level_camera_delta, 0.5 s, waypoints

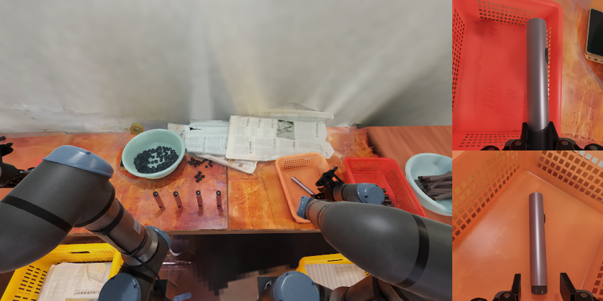R 401 899 495, -17 86 49, 76 -21 62, 43. L -724 745 460, 16 93 33, 93 -26 27, 21. Camera 964, 0 77 64, 100 0 0

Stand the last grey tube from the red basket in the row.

R500500500500500500501 L673546478490432427479
